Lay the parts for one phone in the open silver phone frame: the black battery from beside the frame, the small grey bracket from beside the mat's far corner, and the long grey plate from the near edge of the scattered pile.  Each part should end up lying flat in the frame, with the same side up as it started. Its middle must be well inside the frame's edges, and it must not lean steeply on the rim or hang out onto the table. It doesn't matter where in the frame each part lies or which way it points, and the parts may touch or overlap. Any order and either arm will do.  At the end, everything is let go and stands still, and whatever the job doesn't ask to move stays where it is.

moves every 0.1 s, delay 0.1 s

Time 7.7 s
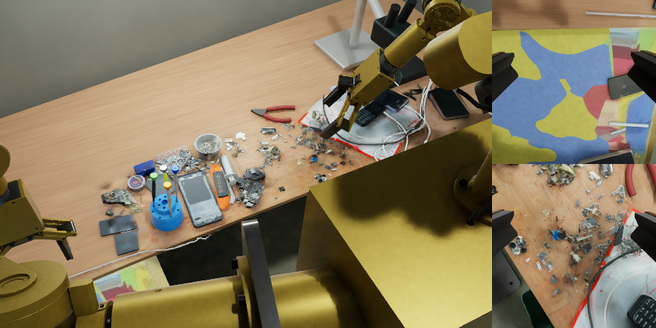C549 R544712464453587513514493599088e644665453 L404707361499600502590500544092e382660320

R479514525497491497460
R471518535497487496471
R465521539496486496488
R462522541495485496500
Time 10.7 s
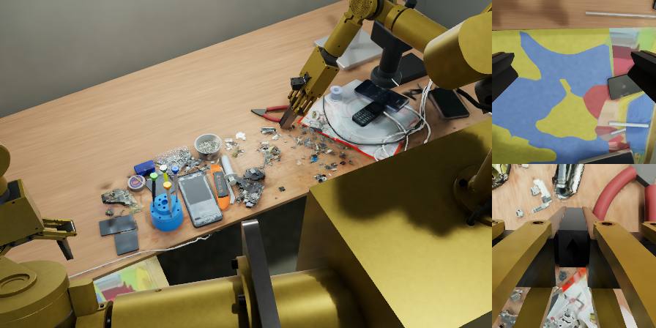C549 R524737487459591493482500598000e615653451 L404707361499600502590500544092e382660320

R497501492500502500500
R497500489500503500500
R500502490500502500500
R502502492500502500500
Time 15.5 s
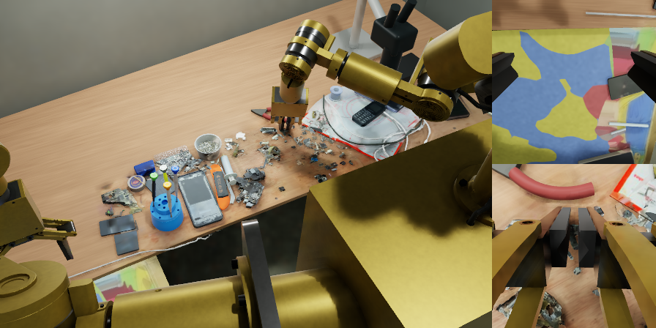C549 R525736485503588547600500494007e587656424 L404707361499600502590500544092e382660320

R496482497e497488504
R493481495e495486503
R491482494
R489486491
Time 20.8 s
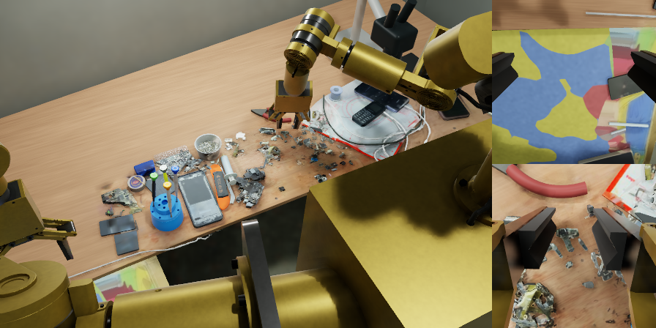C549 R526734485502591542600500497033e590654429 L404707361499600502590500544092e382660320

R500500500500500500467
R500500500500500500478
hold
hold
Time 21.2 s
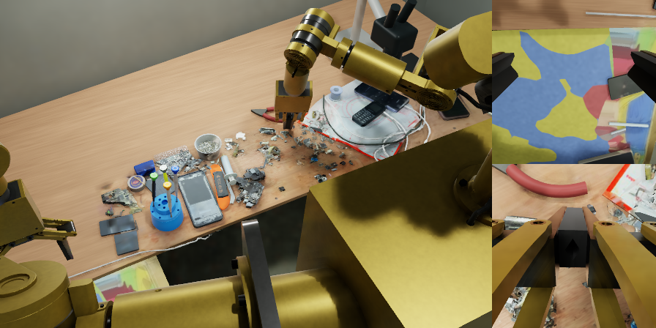C549 R526734485502591542600500497000e591655429 L404707361499600502590500544092e382660320

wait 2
R501503498504498500500
R502505497507496501500
R503508496504497500500
R503508498
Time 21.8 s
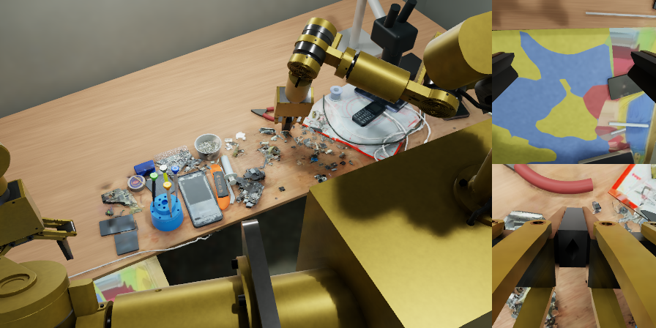C549 R526736483499588547600501501000e593659428 L404707361499600502590500544092e382660320

R501505499
R501503499
R501502500
hold
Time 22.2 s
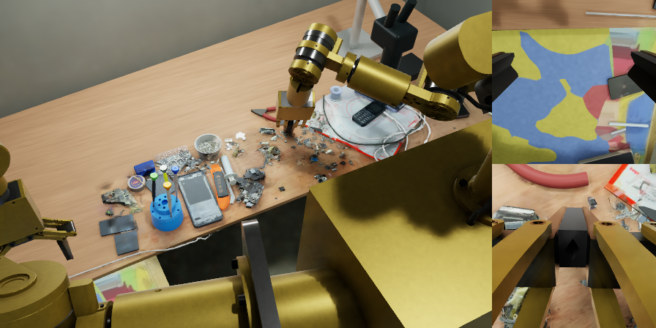C549 R526737483499588547600501500000e594661428 L404707361499600502590500544092e382660320

R501501500500498500500
R502501501500496500500
R505501502500493500500
R506501502500491500500
R508502503500492500500
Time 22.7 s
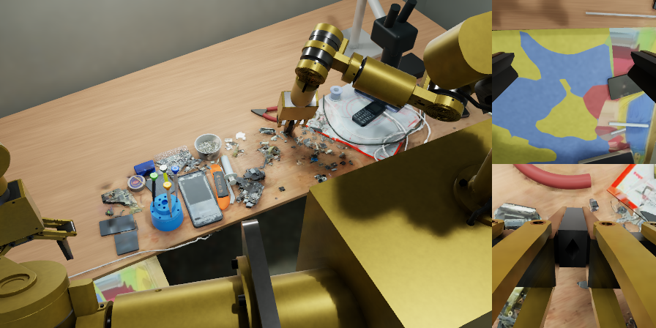C549 R527737484494588547600501510000e598663430 L404707361499600502590500544092e382660320

R507501503500493500500
R504499503501497500500
R503497502
R500491499
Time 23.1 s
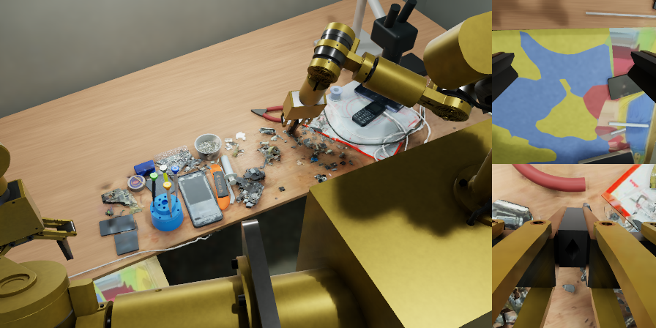C549 R529736484492588547599501515000e602665433 L404707361499600502590500544092e382660320

R499487499
R494488500497502499534
R490490500494505499534
R490497499496503500528
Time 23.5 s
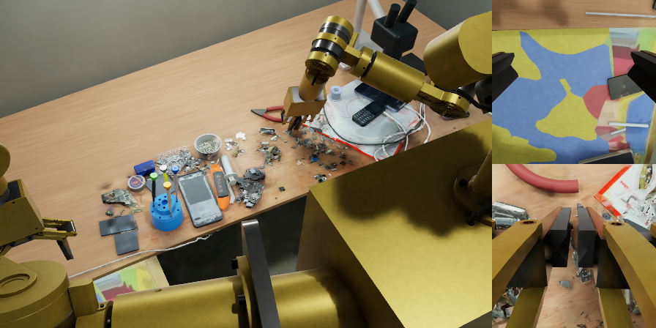C549 R529734484496590543599499511025e600663433 L404707361499600502590500544092e382660320

R495506499499500501509
R499506499
R501503499
hold
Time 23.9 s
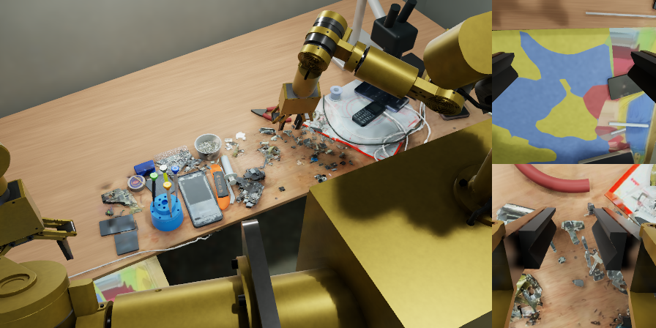C549 R527734484495590542599501511033e597660432 L404707361499600502590500544092e382660320

hold
hold
R499504501501502499483
R499508503501504499483
R497507500500502500488
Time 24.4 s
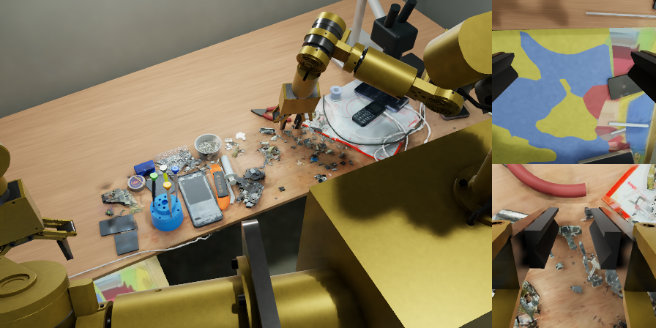C549 R527737485497590543600499508016e596660432 L404707361499600502590500544092e382660320

R498506500
R496504498
R499501498
R500500499500500500492
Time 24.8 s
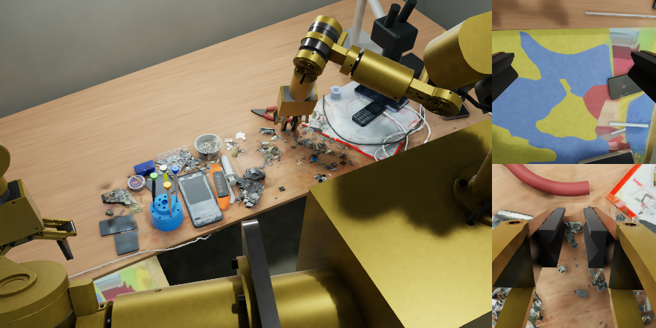C549 R527737486497590544600500507016e595660431 L404707361499600502590500544092e382660320

R500501500500500500492
R500500500500500500493
R500500499500500500494
R500500499500500500494
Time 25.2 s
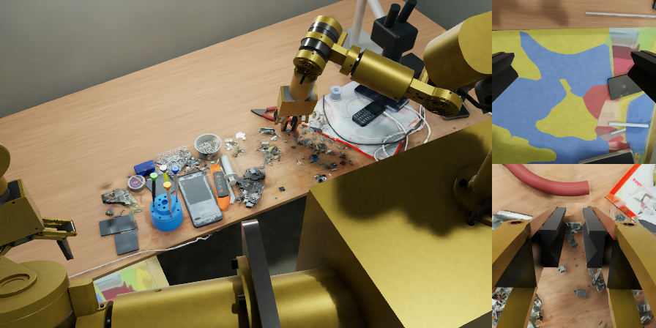C549 R527737486497590544600500507015e595660431 L404707361499600502590500544092e382660320

R500497500
R500493500
R499487499
R498483499
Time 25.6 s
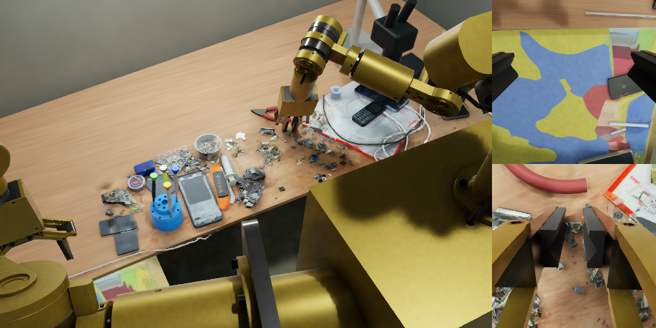C549 R527736485498590544600499507015e595660431 L404707361499600502590500544092e382660320

R495481497
R493480495
R490483492
R488487490
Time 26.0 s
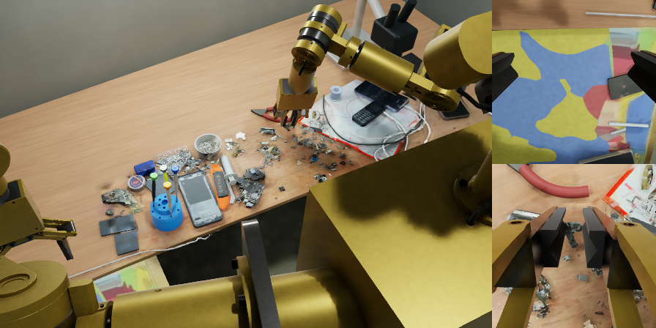C549 R525729483498590544600499507015e593657431 L404707361499600502590500544092e382660320

R492493493
R496497497
hold
hold
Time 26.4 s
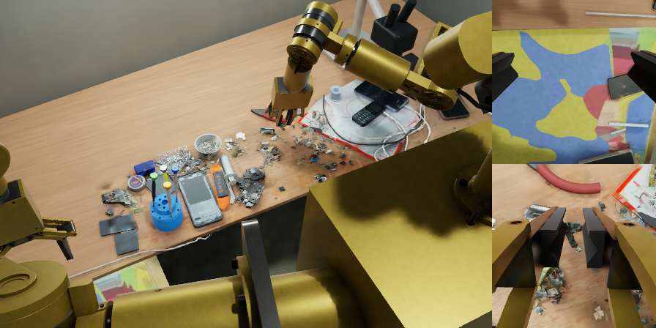C549 R523727481497590543600500507015e591655429 L404707361499600502590500544092e382660320

hold
R500499500500500500506
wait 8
R495500494500495500500
R489500488501491500500
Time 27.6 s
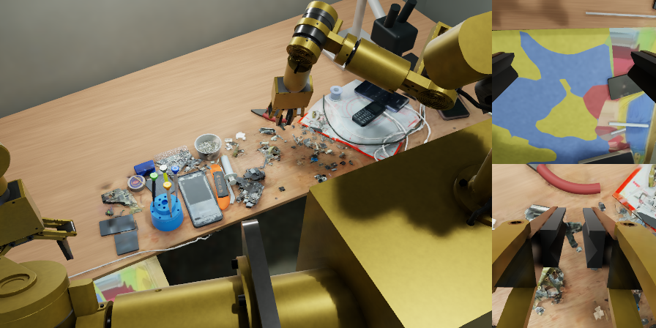C549 R522726480496590544600500508015e591655429 L404707361499600502590500544092e382660320

R479501478501485500500
R471501469500479500500
R466501462500474500500
R463501459500472499500
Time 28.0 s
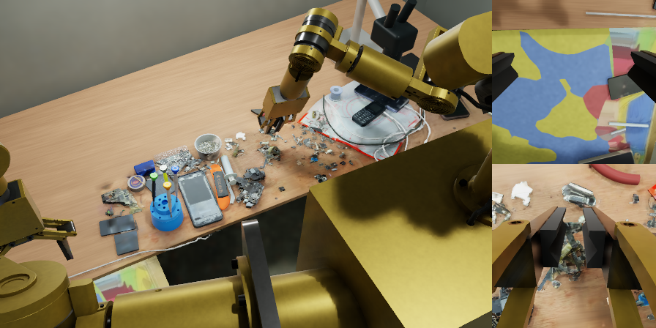C549 R511725469484590541592499538015e591657428 L404707361499600502590500544092e382660320

R462501458500472500500
R460499457500471501500
R462500458501471501500
R462500458501472502500
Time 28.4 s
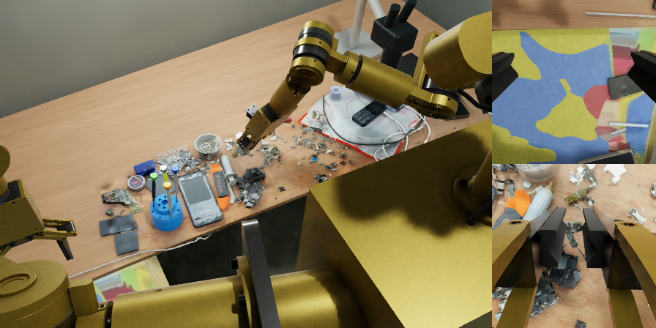C549 R496725453469589533571499570015e590658426 L404707361499600502590500544092e382660320

R462500457500472504500
R463500457501472505500
R467504461502475506500
R469507463502478507500
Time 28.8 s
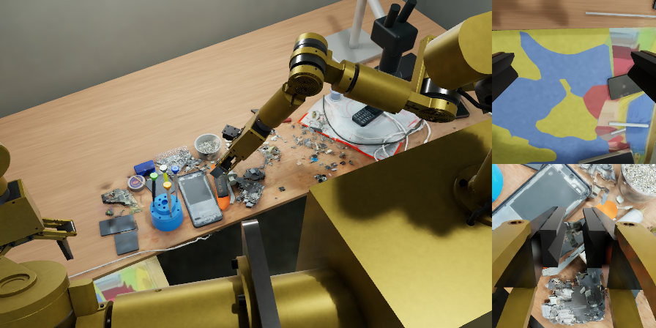C549 R477725433450585516531500595015e590660424 L404707361499600502590500544092e382660320

R477514471502486507500
R484520477501493507500e507514495
R491521483501497505500e507513496
R495518490501499503500
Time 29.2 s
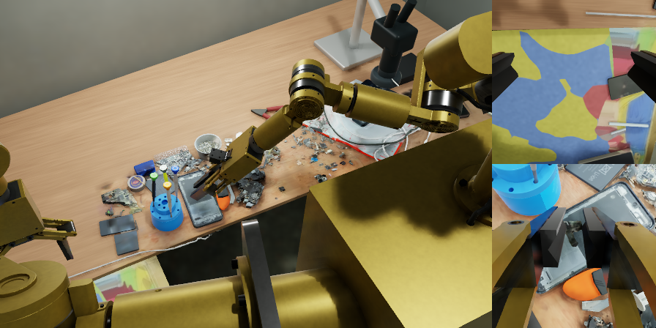C549 R469731422440579510516500599015e592665421 L404707361499600502590500544092e382660320

R498510495
R500505498
hold
hold
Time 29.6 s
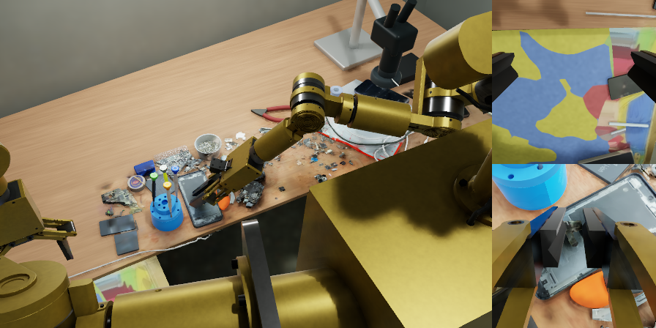C549 R468734422439579510517500599015e593667421 L404707361499600502590500544092e382660320

hold
hold
R500500500500500500514
R501499500500500500511
R502491500500500500508
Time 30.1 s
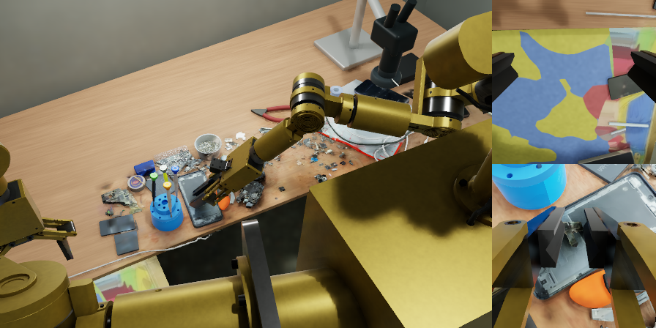C549 R468734422439579510516500599025e593666421 L404707361499600502590500544092e382660320

R504483500
R515472504500503499521
R526465508499506498521
R543476517498511496514
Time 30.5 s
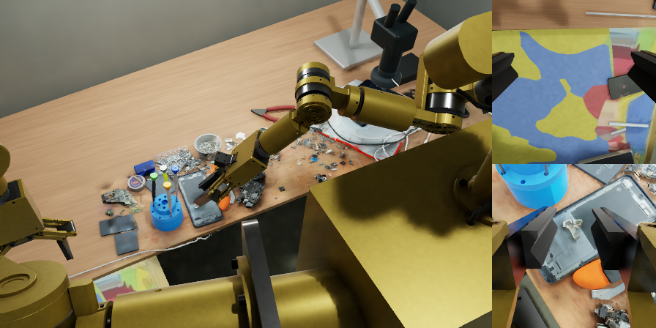C549 R475724422442580512521501598044e596666425 L404707361499600502590500544092e382660320

R557489525497515495500
R562497528497516494500
R563500527497516493500
R562500526496517493500
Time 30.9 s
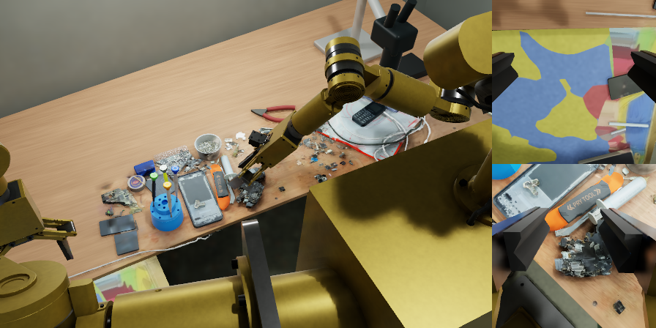C549 R500721432453586520543503590045e603666433 L404707361499600502590500544092e382660320

R563501527496517493500
R563501527496517493500
R563501527496517494500
R563500527496517494500
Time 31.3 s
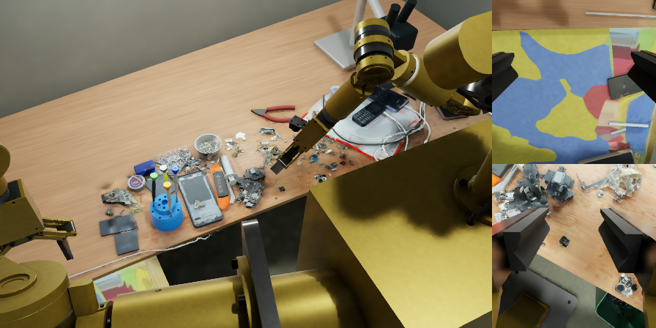C549 R526721442467591524565503576045e612667439 L404707361499600502590500544092e382660320

R564501527496517493500
R556510525497515493500
R548519522497513494500
R528528513498507497500
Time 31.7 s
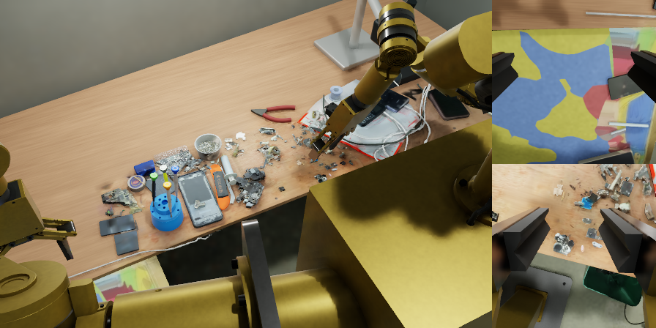C549 R546724451480595525579501561045e620669443 L404707361499600502590500544092e382660320

R509534507
R504528501
R504519499
R502508499
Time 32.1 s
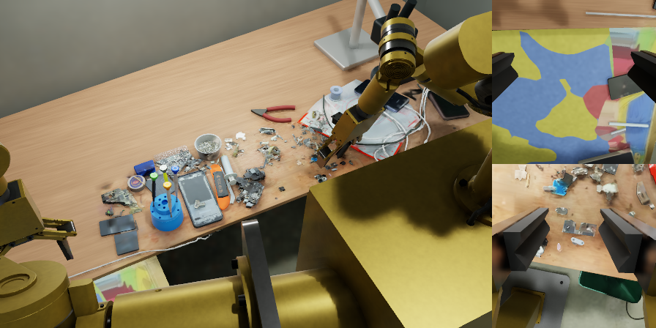C549 R551735453482595524582501558045e627673443 L404707361499600502590500544092e382660320

R502503499
hold
hold
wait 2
R502502502504506502482
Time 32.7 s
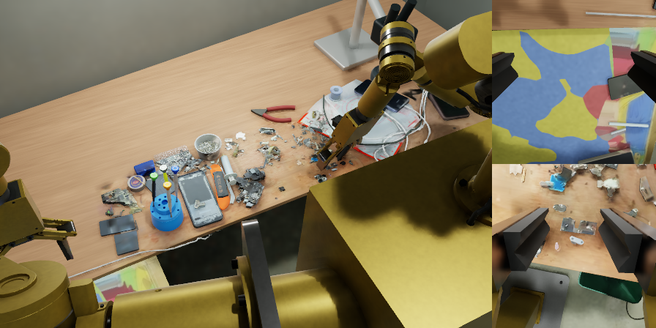C549 R551736453482595524582501558045e628674442 L404707361499600502590500544092e382660320

R503504504507511504482
R502506499504505502488
R501506497
R500503500
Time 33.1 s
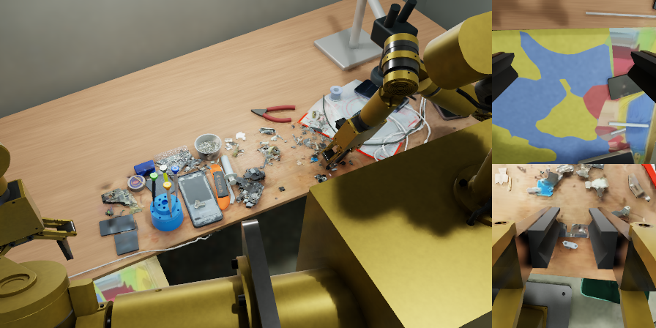C549 R552737455482593532587500550026e629676440 L404707361499600502590500544092e382660320

R500502500
R501502500500501500490
R501501499500501500489e500496504
R502501498500500499491
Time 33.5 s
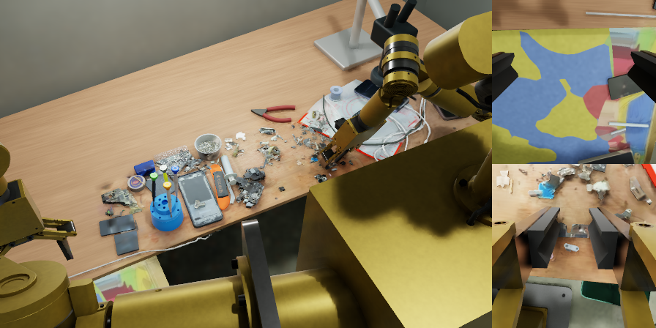C549 R551737455481593532587500550023e629676440 L404707361499600502590500544092e382660320

hold
hold
hold
R501497499500500500507
R500493499
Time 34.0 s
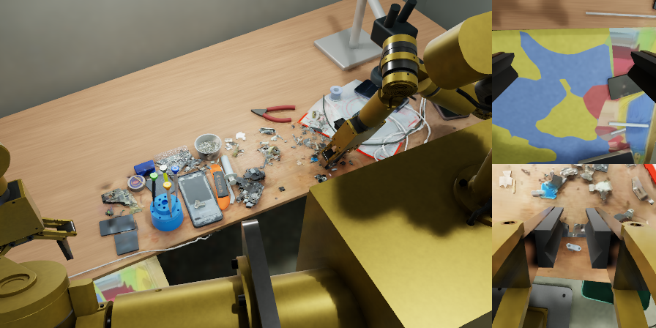C549 R552737455482593532587500550019e628675441 L404707361499600502590500544092e382660320

R499489500
R498486500
R493486499
R489487497
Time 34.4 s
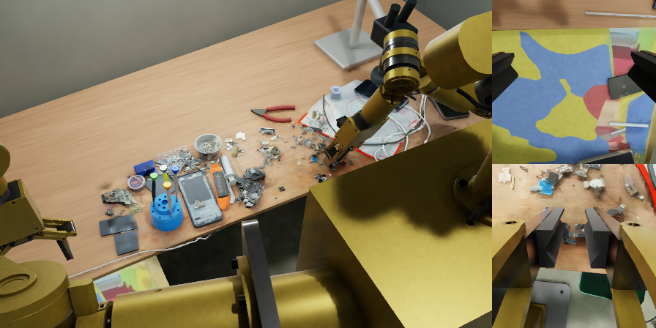C549 R552733454483593532586499550019e627674442 L404707361499600502590500544092e382660320

R492493497
R496497499e498495504
Re501496504
hold
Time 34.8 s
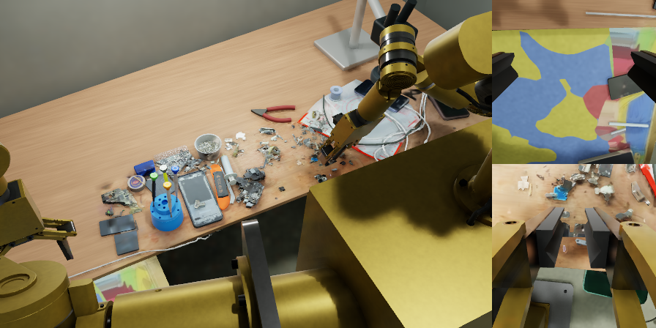C549 R550731453482593532586499550019e624672442 L404707361499600502590500544092e382660320

hold
hold
R491500497499496500500
R482501494499493500500
R467501491500488500500
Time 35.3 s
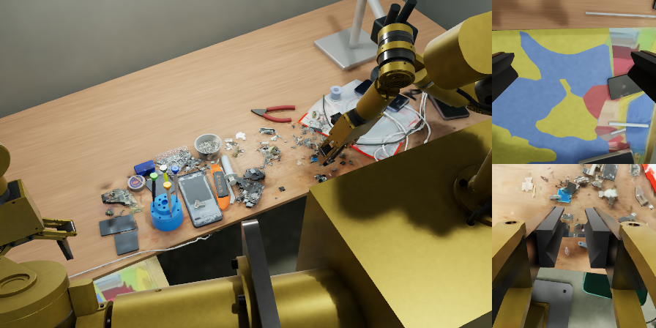C549 R548731453481593531585499553019e623671442 L404707361499600502590500544092e382660320

R453500486500482500500
R448500483500481501500
R448501483499481501500
R462508487499487500500
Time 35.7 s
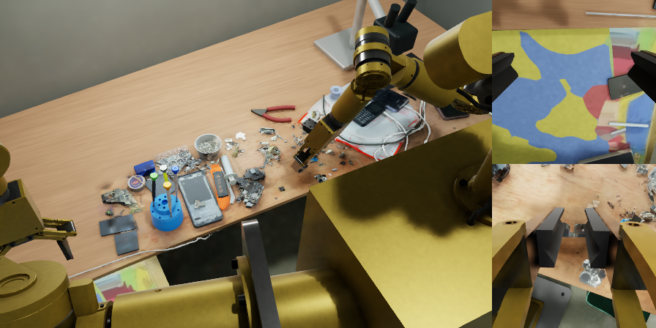C549 R526733447473593524565500576018e614669439 L404707361499600502590500544092e382660320

R476514492500495500500
R489513494
R497509496
R500507499
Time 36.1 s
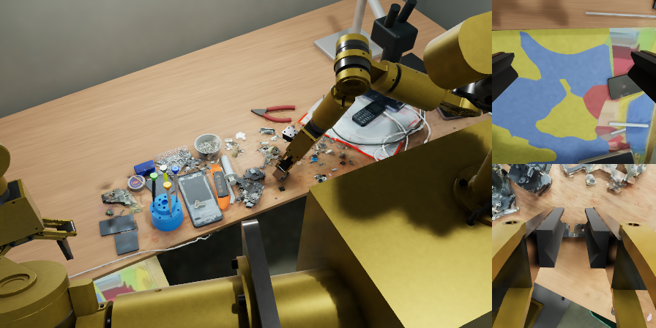C549 R520736445471593523562500578018e610668437 L404707361499600502590500544092e382660320

R501506500
R497504501500487500500
R493502502500474500500
R496493504500485500500
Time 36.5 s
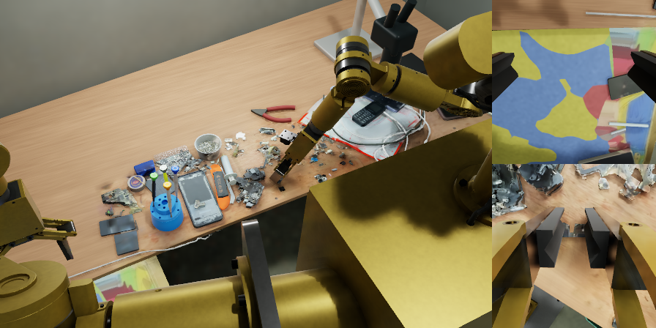C549 R517737444466593516544500590018e611668438 L404707361499600502590500544092e382660320

R498485503
R485476492500498501500
R474470484500496503500
R461479475501493507500
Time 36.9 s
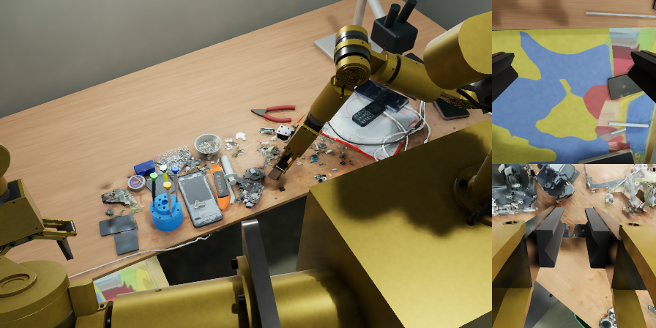C549 R515732442466593515541500591018e610665439 L404707361499600502590500544092e382660320

R453490469502490510500
R451496465503489511500
R452500463503489512500
R456503464503489513500
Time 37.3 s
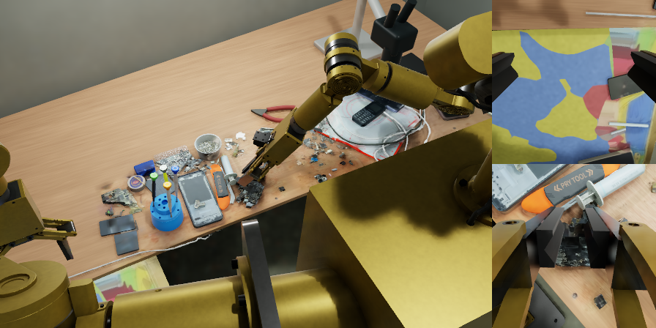C549 R492726429448585512526502597018e605667434 L404707361499600502590500544092e382660320

R459504467503490514500
R468511472503493514500
R476517477503496513500
R487520483502498510500
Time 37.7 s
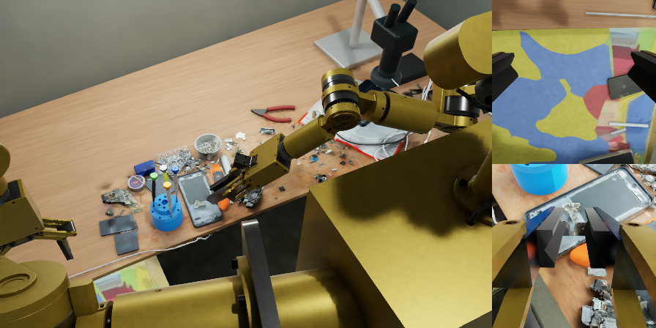C549 R477729419430571510515500599018e607674427 L404707361499600502590500544092e382660320

R493519488501500508500
R498512494500500504500
R502506496
Re501503497
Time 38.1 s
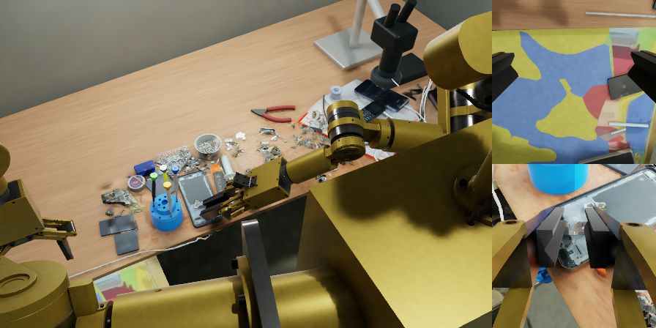C549 R475734415425566510514500599018e611680423 L404707361499600502590500544092e382660320

Re501503496
hold
hold
hold
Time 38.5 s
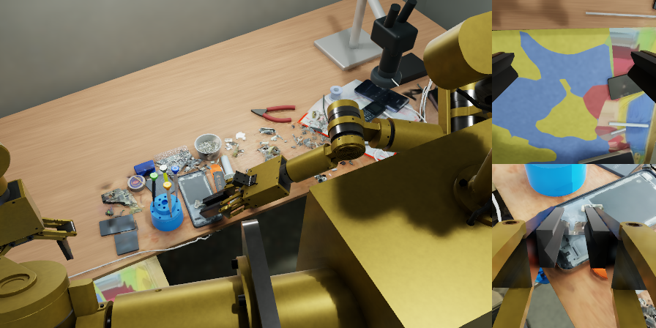C549 R475733415425565510514500599018e611681423 L404707361499600502590500544092e382660320

hold
hold
R500500501501500500514 L503501510
R500499500500500500512 L506503519500502500500
R503490499500500500508 L511506535501504500500e503489517
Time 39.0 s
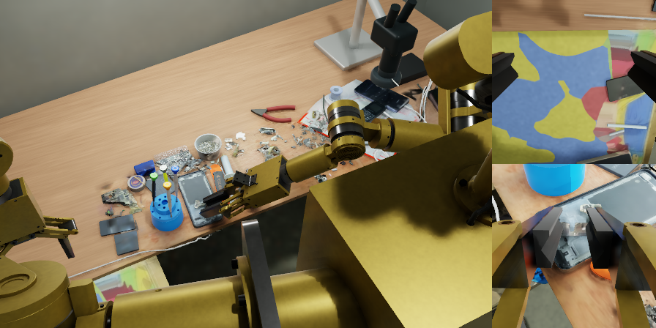C549 R475733416425565511514500599029e611680423 L405708365499600501590500544092e383659323

R507480500 L515507548502505500500e507486524
R518465500499502497517 L515508558501505501500
R529455501497504493517 L520509565501506501500
R543459505494508484512 L523509567502507501500
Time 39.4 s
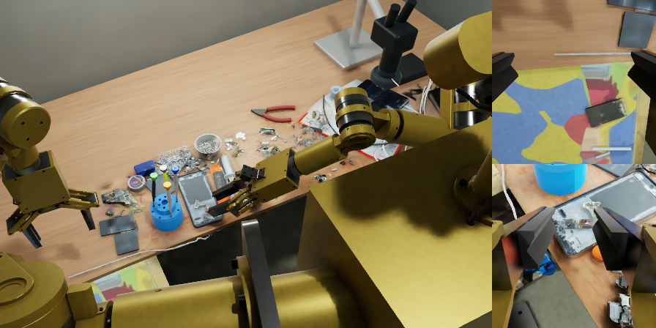C549 R482725414429570511516501599039e609678425 L410711384499600503593499538092e388656333

R556468508491512475500 L524509567502507501500
R553470508491513474500 L526510566502506501500
R548473507492512476500 L528509565502506500500
R534480504494508483500 L534510561501507500500
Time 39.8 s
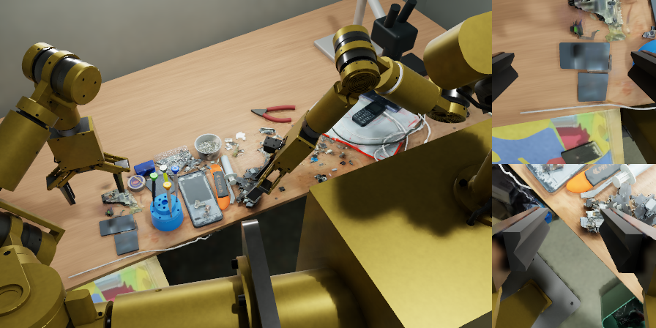C549 R509714417465593509537504593045e596662429 L421717416499600507596499527092e404650351

R521486503496506489500 L539511559501507501500
R509493501498503495500 L547511540502505501500
R501497500 L552509522502504501500
L540508510501504501500
